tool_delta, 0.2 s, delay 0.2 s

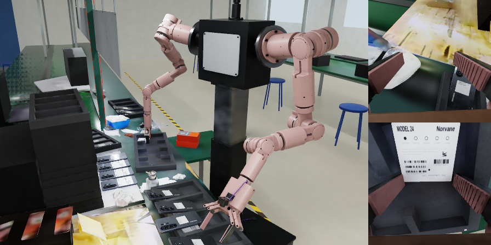R -232 839 1950, 0 100 0, 2 0 100, 80. L 80 657 799, -56 68 -48, -64 2 77, 81. Base. Camera 849, 0 34 94, 100 0 0

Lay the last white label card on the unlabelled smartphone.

R500498499500500500501 L500500500500500500500 B500500500
